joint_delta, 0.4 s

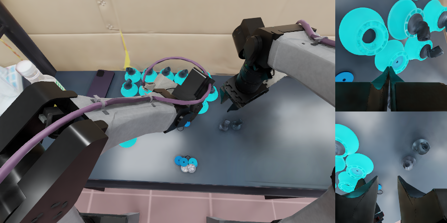R joints 10 107 81 -57 6 67, 349 -151 83, 13 -8 -99, -84 -54 -6, 28. L joints -40 110 63 -7 -18 -90, 366 -55 39, 62 -11 -78, 63 -52 58, 0. Camera 71 8 578, 45 4 -89, 4 -100 -2

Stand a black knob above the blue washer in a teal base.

R464394374569553460499 L499504503494497499500
